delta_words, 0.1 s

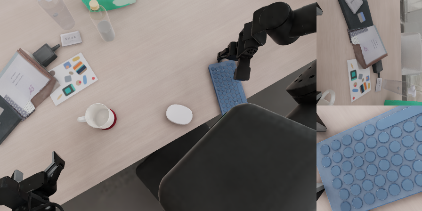R 304 827 334, -1 100 2, -99 -1 15, 79. L -357 626 -51, -38 58 72, 89 2 46, 107. Camera 833, 0 99 17, 100 0 0

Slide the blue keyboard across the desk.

R right 3 down 1 near 9 tipnear 1 close 1 L open 1
